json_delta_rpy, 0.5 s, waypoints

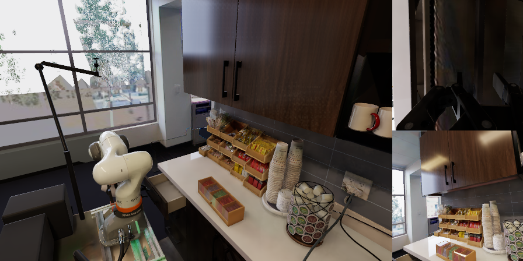R 219 508 -118, 89 -18 -41, -43 -3 -90, 49. Camera -129 -869 929, 46 81 -36, 87 -50 0

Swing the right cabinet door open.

{"arm": {"position": {"x": -30.9, "y": 6.5, "z": 25.9}, "rotation": {"roll": 1.2, "pitch": 0.6, "yaw": -0.7}, "grip": 0.55}}
